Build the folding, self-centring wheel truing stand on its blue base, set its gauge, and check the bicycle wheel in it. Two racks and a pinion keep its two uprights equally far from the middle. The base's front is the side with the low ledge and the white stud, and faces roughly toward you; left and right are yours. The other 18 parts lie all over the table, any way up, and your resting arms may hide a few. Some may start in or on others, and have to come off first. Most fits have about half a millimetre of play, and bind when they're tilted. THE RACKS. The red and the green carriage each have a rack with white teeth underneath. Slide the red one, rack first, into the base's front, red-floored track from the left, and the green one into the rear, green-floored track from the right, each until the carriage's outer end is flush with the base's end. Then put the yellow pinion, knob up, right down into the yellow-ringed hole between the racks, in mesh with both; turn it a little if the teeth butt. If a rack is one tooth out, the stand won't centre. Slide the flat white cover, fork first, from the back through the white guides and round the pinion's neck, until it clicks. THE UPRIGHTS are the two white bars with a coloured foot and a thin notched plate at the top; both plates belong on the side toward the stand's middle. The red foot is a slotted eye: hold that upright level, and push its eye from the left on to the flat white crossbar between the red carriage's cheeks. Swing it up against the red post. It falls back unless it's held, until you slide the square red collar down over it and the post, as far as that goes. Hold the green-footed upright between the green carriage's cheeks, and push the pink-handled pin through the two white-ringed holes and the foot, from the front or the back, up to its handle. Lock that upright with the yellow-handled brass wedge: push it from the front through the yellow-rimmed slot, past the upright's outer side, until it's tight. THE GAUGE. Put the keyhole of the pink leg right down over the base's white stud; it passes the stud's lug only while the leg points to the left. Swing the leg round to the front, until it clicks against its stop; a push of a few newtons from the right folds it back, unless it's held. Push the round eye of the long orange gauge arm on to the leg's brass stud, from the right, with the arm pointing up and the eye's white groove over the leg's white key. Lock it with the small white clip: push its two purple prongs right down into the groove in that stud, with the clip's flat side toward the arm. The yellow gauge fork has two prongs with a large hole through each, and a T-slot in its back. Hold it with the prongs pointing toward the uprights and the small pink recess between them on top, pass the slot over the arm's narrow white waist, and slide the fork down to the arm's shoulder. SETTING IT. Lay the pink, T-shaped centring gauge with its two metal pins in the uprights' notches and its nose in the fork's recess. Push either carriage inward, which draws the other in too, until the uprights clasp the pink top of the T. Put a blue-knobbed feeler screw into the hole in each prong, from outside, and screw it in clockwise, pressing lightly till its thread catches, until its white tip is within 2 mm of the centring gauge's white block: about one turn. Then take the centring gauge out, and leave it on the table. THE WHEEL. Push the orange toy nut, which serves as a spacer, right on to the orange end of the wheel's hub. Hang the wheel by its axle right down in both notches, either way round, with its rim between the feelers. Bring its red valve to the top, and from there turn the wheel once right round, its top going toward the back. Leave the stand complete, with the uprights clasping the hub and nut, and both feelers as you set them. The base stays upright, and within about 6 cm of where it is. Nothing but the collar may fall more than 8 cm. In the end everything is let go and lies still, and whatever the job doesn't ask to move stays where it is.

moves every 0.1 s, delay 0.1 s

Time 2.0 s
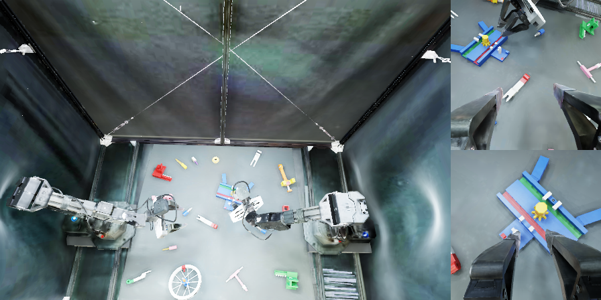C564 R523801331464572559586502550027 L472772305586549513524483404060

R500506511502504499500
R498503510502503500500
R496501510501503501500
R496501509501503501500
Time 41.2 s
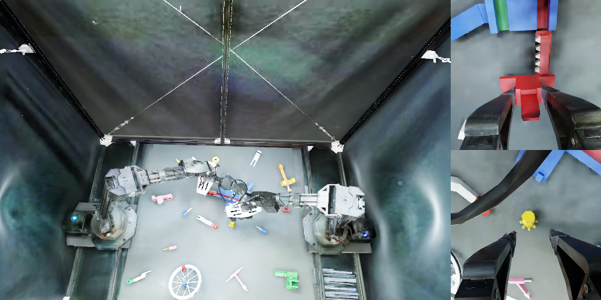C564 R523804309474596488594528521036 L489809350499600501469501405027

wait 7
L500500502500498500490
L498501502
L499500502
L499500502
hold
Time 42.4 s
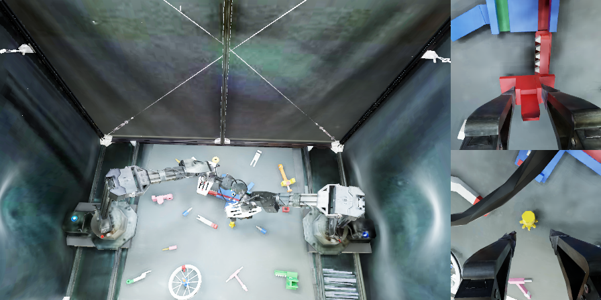C564 R523804309474596488594528521036 L489809350499600501470501405027

L499500502
hold
hold
L499500502
hold
hold
hold
hold
hold
L500500501
L501500501
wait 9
L498500500
L496499499
L496499499
L497499499
L498499499
L498499499
L497499499
L498499499
L498498499
L499497500
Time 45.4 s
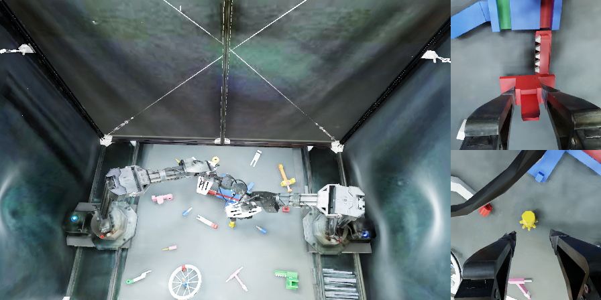C564 R523804309474596488594528521036 L488810350498600501470500404027

L500497500
L501497500
hold
hold
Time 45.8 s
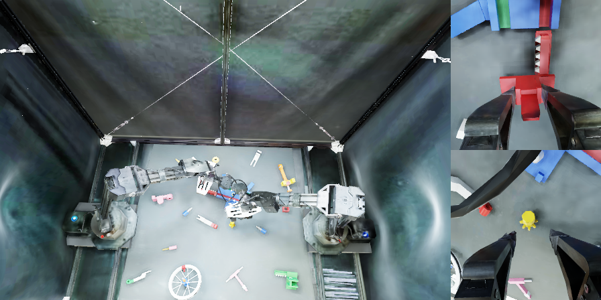C564 R523804309474596488594528521036 L488809350499600501471501404027

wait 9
L501501500
L502502499
L502502499
L503501500
L501502499
L501502499
L501502500
L502502500
hold
L502501499
hold
L500503500
hold
hold
hold
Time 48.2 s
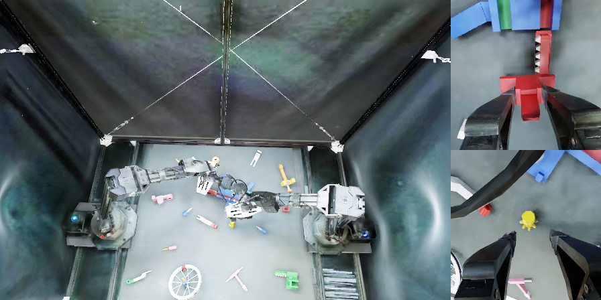C564 R523804309474596488594528521036 L489810350499600501470501404027

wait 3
L501500499
L502500499
L503500499
L502500499
hold
hold
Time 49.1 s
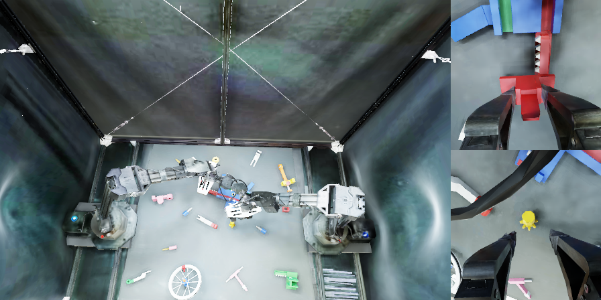C564 R523804309474596488594528521036 L489810350499600501470501405027

L500500498
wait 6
R507492503501498502500
R515484506502497505500
R522481517506495509491
R526483526510493512491
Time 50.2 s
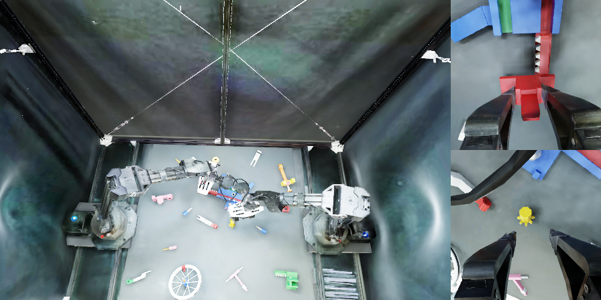C564 R526800311469595489591532526034 L489810350499600501470501404027

R519490521508496508494
R516498522510496508485
R517504525513494508486
R519508530517493509485
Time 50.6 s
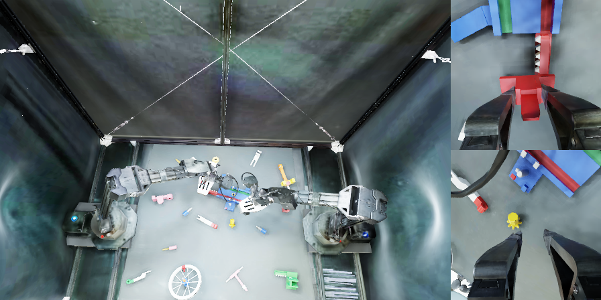C564 R532798317460592497586538535019 L489810350499600501470501404027

R519510533518493508492
R517511530519492508489
R516513529519492507494
R516514527519492506500
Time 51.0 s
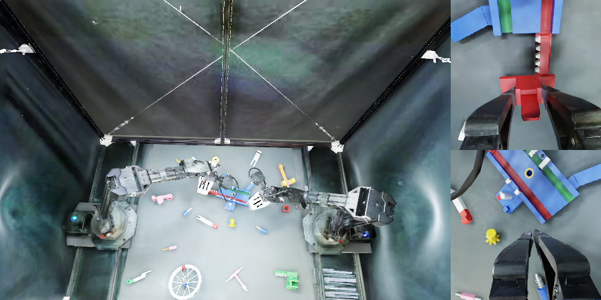C564 R538800328450586513577537552000 L489810350499600501470501404027

R515514525519492505500
R514513522519492504500
R514514519518492504500
R514516515518490503500
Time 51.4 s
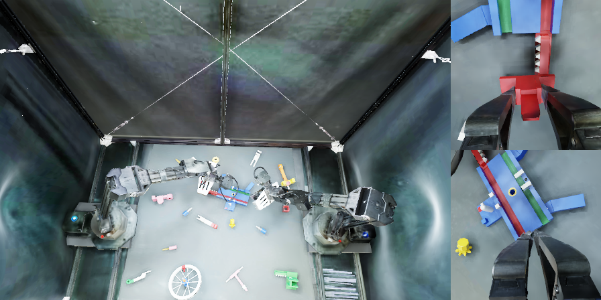C564 R542804337442576529568526568000 L489810350499600501470501404027

R513515512518488503500
R513515507518487503500
R512514503517487504500
R510514498516487504500
